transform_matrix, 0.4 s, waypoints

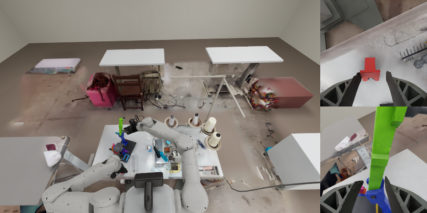R 534 241 250, 16 87 -47, 86 -35 -36, 35. L 274 267 27, 10 -4 -99, 43 90 0, 40. Camera -71 -56 1216, 66 -2 -75, -5 -100 -2
right matrix: 0.478 0.864 0.158 0.534 0.350 -0.353 0.868 0.241 0.805 -0.360 -0.471 0.250; gripper: 0.035
left matrix: -0.897 0.432 0.096 0.274 0.429 0.902 -0.044 0.267 -0.106 0.002 -0.994 0.027; gripper: 0.040

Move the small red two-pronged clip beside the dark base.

right matrix: 0.479 0.864 0.158 0.533 0.350 -0.353 0.868 0.242 0.805 -0.360 -0.471 0.250; gripper: 0.036
left matrix: -0.896 0.433 0.099 0.275 0.431 0.902 -0.044 0.266 -0.109 0.004 -0.994 0.017; gripper: 0.013
